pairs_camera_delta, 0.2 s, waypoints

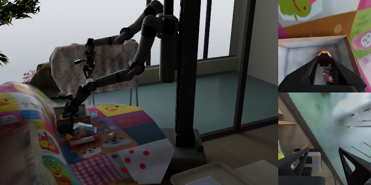R -378 -129 2404, -14 93 35, 4 -35 94, 89. L -440 132 1907, -68 70 24, -17 -47 87, 37. Base. Camera 822, 0 -94 -34

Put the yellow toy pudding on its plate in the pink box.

R: position x=+0 y=+0 z=+0 | L: position x=+0 y=+6 z=+2 rotation rx=+0.0 ry=-0.1 rz=+0.1 grip=-11 | base forward=+0 left=+0 turn_left=+0.0
